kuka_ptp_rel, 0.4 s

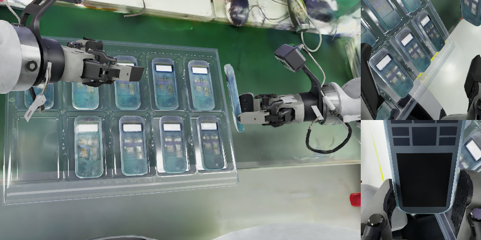R joints 34 -35 -72 -103 28 -48 6, 336 -148 157, 4 92 -39, 59 -34 -73, 53. L joints 62 -37 -63 -114 -9 -1 -54, 388 96 226, 24 -83 -50, -52 -55 65, 76. Camera 146 190 704, 29 -35 -89, -11 -94 33

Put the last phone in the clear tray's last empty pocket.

R: PTP_REL {A1 -9.93, A2 -0.08, A3 8.20, A4 -2.87, A5 -1.11, A6 -0.53, A7 -8.39}
R: GRIP(13.0)
L: PTP_REL {A1 5.02, A2 -5.86, A3 -0.11, A4 5.49, A5 -5.50, A6 -12.08, A7 3.10}
L: GRIP(75.8)
